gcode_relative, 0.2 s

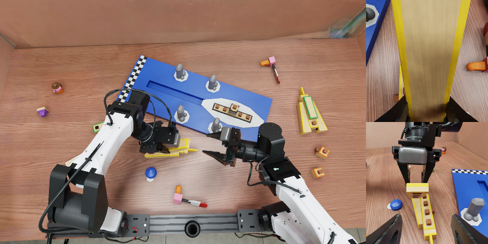R 227 -52 201, 30 92 -26, 95 -30 2, 52. L 241 78 128, -19 -57 -80, -98 20 10, 31. Camera 32 32 909, 36 -1 -93, -4 -100 0

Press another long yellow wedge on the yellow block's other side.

T1 G91 G1 X-0.4 Y-0.2 Z-0.1 A0.1 B0.2 C0.2 S51.1
T2 G91 G1 X3.9 Y-16.4 Z6.6 A-2.1 B-1.5 C-1.9 S18.0
